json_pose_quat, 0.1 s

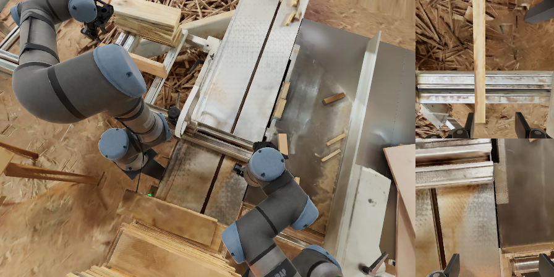R 234 -79 188, 3 -7 -100, 26 -96 7, 87. L 289 775 215, -4 9 -100, -94 -34 1, 48. Camera 73 -10 996, 21 18 -96, 65 -76 0
{"right": {"position": [0.234, -0.079, 0.188], "rotation": [0.035, 0.991, 0.130, 0.009], "gripper": 0.087}, "left": {"position": [0.289, 0.775, 0.215], "rotation": [0.024, -0.817, 0.575, 0.043], "gripper": 0.048}}

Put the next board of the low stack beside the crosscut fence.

{"right": {"position": [0.128, -0.029, 0.186], "rotation": [0.071, 0.976, 0.201, -0.053]}}
